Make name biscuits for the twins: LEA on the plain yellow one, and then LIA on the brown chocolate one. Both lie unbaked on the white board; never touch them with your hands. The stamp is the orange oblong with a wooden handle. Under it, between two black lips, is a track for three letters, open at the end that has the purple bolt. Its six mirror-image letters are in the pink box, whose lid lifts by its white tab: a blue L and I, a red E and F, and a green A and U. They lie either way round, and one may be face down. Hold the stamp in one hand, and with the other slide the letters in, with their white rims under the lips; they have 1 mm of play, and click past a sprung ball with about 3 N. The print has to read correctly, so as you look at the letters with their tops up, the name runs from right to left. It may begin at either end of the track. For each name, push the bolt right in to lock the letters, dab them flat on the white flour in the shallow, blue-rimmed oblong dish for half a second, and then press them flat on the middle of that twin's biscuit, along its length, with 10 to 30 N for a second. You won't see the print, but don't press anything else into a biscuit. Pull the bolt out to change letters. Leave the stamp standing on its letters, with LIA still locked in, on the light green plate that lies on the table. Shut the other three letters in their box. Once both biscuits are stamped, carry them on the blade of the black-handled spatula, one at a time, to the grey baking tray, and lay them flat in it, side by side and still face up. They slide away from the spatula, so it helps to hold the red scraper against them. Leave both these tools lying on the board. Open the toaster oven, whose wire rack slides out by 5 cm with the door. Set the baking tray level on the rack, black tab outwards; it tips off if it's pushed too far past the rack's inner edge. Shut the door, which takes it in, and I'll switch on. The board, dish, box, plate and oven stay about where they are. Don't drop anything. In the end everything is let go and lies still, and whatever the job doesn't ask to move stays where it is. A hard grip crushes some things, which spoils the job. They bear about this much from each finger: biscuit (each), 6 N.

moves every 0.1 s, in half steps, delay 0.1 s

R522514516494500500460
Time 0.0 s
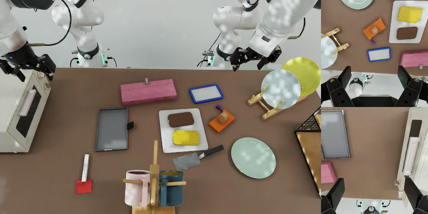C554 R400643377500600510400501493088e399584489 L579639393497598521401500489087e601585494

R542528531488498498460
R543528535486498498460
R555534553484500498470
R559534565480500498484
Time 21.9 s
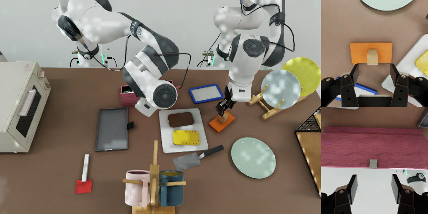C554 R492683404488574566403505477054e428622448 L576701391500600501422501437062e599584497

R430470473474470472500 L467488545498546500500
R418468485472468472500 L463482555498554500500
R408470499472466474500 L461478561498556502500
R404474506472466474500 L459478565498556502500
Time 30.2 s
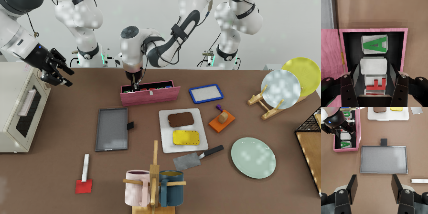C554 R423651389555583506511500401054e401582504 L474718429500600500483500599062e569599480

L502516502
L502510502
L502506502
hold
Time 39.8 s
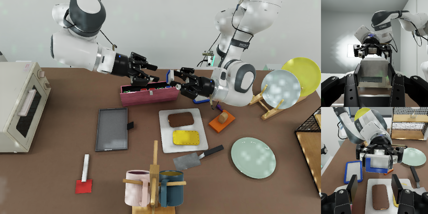C554 R501646393591540513513503401054e406583495 L512650392407463497497497600051e604592477

R526502490494506492500 L516504502496484500490
R528502490496506492500 L516506504496484500490
R522502490496506492500 L514508506496486498490
R516504488494506494500 L514508506498488498490
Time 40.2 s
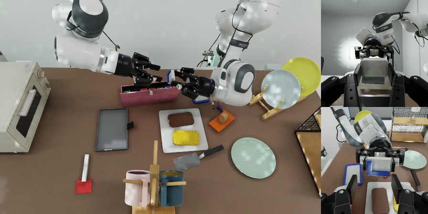C554 R504646394592538513513503401054e406584494 L512649392408462495495499600051e605592477

R510504488494506496500 L512508506498488498490
R508502488494506496500 L512508506498488496490
R508502490494506496500 L510508506498490496490
R508502490496504496500 L508506506500494496490
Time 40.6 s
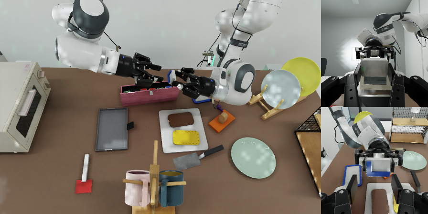C554 R505646393592537512512502401054e406584494 L513649392408461491491500600051e605591478

R506504494 L502504502
R504506496
R500504498 L496502496
L496502494
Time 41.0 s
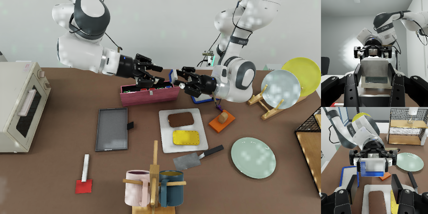C554 R506646392593536511511500401054e406584493 L514650393408462490489500599051e604590480

L496502494
L498500496
L498500496
L498500496
L498500496
L498500496
L498500496
L498500496
L498500496
L498502496
L498502498
L498504498
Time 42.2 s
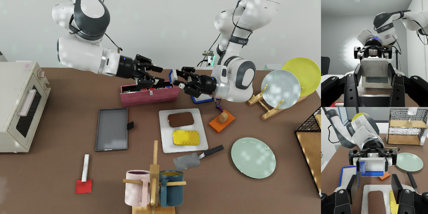C554 R506646392593536510511500401054e406584493 L514649393408463490489500599051e604590480

R500500504 L498504498
R500500504 L498504498
R500500504 L500504498
R500500504
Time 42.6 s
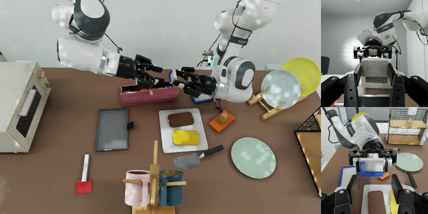C554 R506646392593536510511500401054e406584493 L514650393408462490489499599051e604590480

R500500504
hold
hold
hold
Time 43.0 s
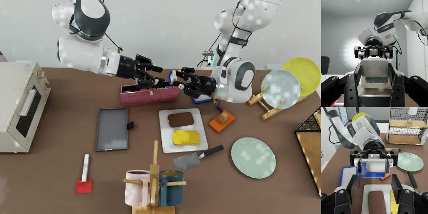C554 R506646392593536510511500401054e407584493 L514650392408462490489499599051e605591479

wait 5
R512502502
R522504506498502498500
R530508508
R526508504
R524510500
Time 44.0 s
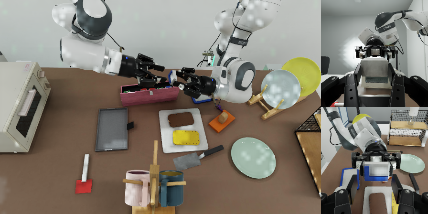C554 R508646394593535511511500401054e407584494 L514650392408462490489499599051e604591479

R522510496
R524510494
R526512494
R526512494
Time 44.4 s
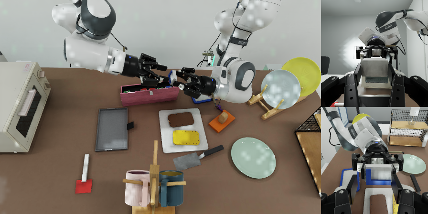C554 R510647395593536510511500401054e407584494 L514650392408462490489499599051e604591479

R524512492
R518512490
R514510488
R512510486
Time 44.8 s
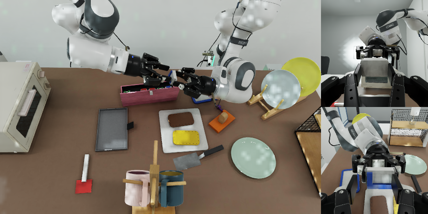C554 R512647395593536510511500401054e408584494 L514650392408462490489499599051e604591479

R512510486
R512510486
R510508488
R508504490
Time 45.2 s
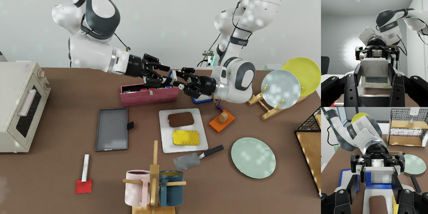C554 R513648395593536509510500401054e408584494 L514650392408462490489499599051e605591479

R506502490 L498496502
R504502492 L496496502
R504502492 L496496504
R502500494 L494496504
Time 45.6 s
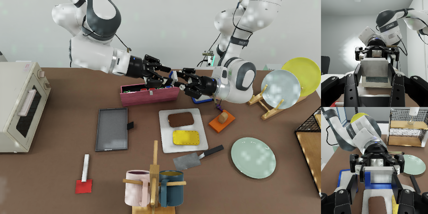C554 R513649394593536509510499400054e408584493 L515651392408463490489499599051e605591479

R500500496 L494496504
L496498502
R496494500 L502500496
R496494502 L504500494
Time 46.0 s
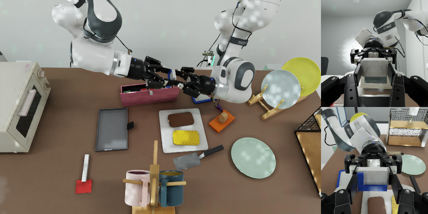C554 R514650393593535509510500400054e408584491 L513650393408462491490500600051e604591479

R496494504 L504500494
R496496506 L504502496
R496498506 L504502496
R496498506 L504502496
R496498506 L504502496
R496498506 L504502496
R496498506 L504502496
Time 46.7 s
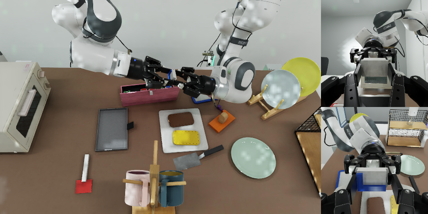C554 R514649393593535509510499400054e408584491 L513650393408462491490500600051e604591479

R496498506
R496500506
R496502506
R496504504502500502460
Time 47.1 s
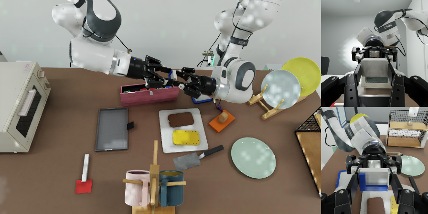C554 R514648393593535509510499401054e408584491 L514650393408462490490500599051e605591479

R496504504502500502460
R498504504502500502460
R498504504502500502460
R498504504502500502460
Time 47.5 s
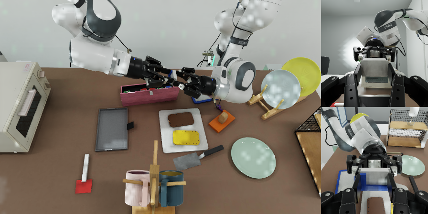C554 R514648393593535509510499401041e408584492 L514650392408462490489500599051e605591479

R498504504502500502460
R498502504
R498502502
hold
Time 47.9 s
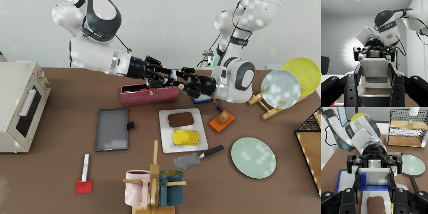C554 R514649394593536509510499401041e408584492 L514650393408462490489499599051e604591479

hold
hold
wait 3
L500498500500500500514
L500498498500500500514
